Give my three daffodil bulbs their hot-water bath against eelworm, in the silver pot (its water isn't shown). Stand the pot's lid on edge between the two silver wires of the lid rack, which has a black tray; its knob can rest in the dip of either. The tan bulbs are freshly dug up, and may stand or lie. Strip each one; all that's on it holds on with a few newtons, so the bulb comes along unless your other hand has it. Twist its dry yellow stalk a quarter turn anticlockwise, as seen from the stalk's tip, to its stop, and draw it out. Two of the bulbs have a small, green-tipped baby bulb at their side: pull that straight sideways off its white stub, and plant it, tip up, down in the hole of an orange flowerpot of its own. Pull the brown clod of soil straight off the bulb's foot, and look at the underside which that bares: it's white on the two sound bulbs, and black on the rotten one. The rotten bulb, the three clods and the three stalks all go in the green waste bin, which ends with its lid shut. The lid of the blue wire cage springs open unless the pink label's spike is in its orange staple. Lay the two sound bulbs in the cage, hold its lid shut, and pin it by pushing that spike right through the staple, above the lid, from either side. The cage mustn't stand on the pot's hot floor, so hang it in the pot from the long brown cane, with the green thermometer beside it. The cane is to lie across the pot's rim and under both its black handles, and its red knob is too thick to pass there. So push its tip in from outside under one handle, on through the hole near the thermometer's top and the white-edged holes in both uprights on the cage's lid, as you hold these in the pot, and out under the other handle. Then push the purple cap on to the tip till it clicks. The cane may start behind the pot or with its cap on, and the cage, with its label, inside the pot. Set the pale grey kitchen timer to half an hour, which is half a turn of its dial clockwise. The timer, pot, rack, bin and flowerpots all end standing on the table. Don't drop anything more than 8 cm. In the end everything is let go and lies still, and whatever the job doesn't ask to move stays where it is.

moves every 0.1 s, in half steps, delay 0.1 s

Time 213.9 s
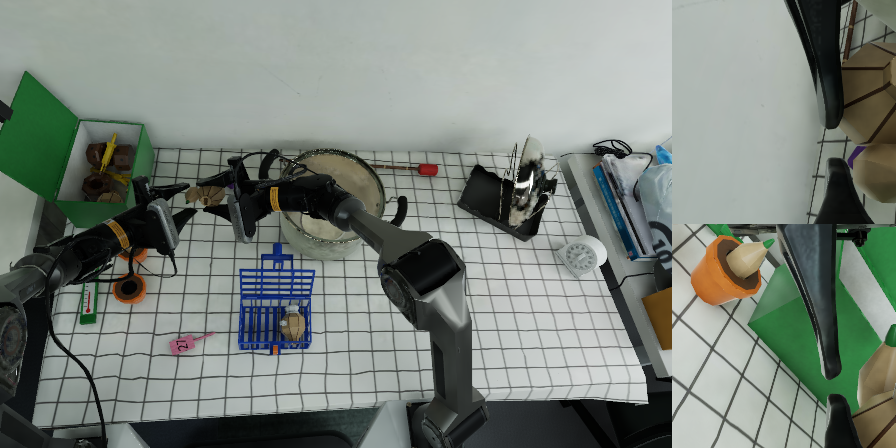C561 R461679353408537516478420555046 L456680354558534574523580445045

L505500510504502504500
L503498506504502504500
L504498504504502504500
L504498504504502504460
L504498504504502504460
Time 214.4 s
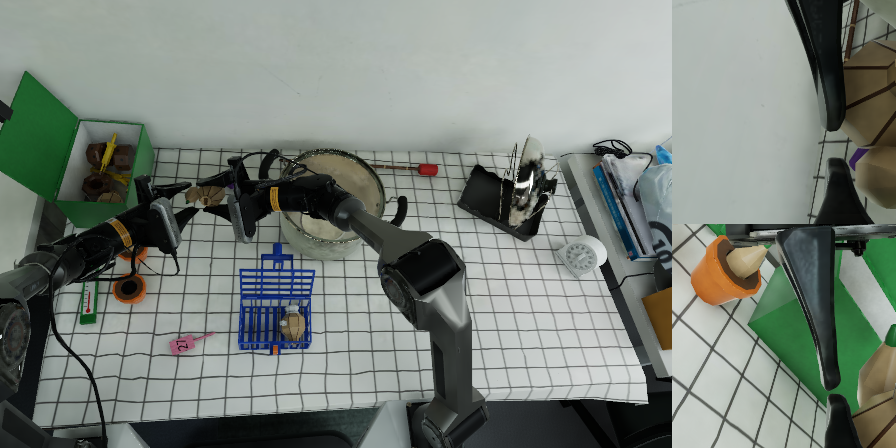C561 R461679353408537516478420555046 L457680355558534574523580445030

L504498504502502504470
L504498502502500502477
L502498502500500502477
L502498500500500502477
L492502499500498502490
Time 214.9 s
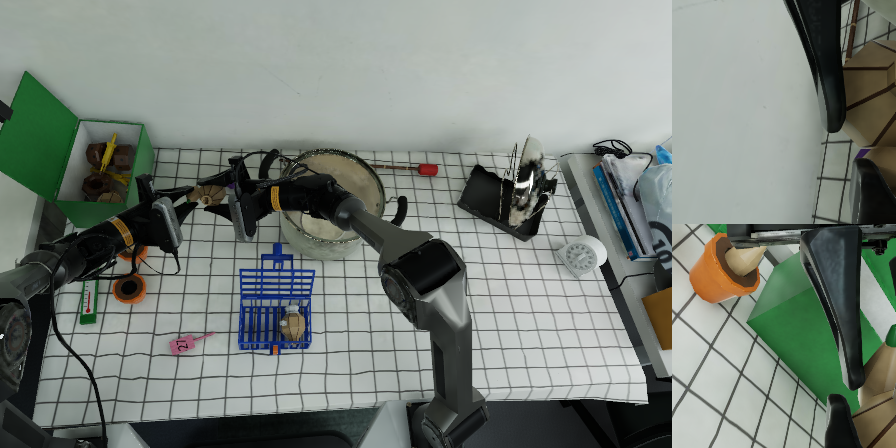C561 R462679353408536516478420555046 L457680356557534574521581446023

L484506497498494500490
L472512494496490502490
L465518491494488501490
L465516491494488501490
L459516492494488503490
